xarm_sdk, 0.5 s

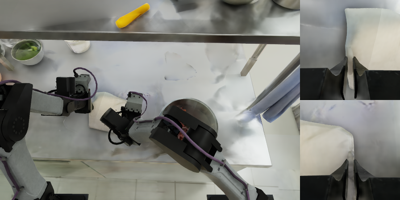R 357 69 40, 82 -7 -57, -16 -98 -10, 9. L 399 260 43, 57 -19 -80, -14 -98 12, 9. Camera -4 -19 843, 48 1 -88, 0 -100 -1
right.set_servo_cartesian([357.1, 68.7, 39.5, -169.9, -54.3, -17.2])
right.set_gripper_position(86)
left.set_servo_cartesian([399.1, 259.7, 43.0, 171.1, -36.2, -3.1])
left.set_gripper_position(88)

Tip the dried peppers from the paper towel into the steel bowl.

right.set_servo_cartesian([358.7, 68.5, 36.4, -169.3, -54.4, -17.4])
right.set_gripper_position(0)
left.set_servo_cartesian([397.8, 261.5, 36.0, 171.4, -35.8, -3.8])
left.set_gripper_position(0)
